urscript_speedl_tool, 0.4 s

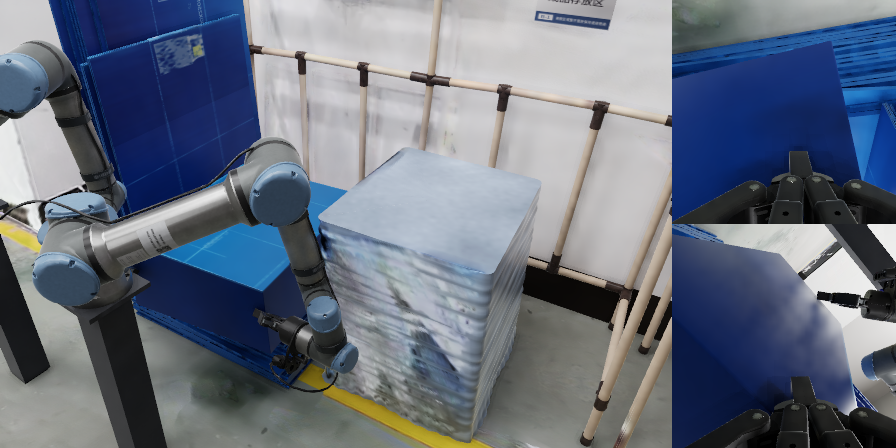R -198 1016 1142, -77 11 63, -53 -65 -54, 0. L -597 1032 1341, 41 77 49, -76 -1 65, 0. Camera 1463, 1 54 84, 100 -1 0

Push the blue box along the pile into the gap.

speedl(in_tool([-0.028, -0.016, 0.010, 0.01, -0.02, -0.06]), a=5) # right
rq_move(255) # right
speedl(in_tool([-0.035, 0.009, 0.012, -0.03, 0.01, -0.06]), a=5) # left
rq_move(255) # left
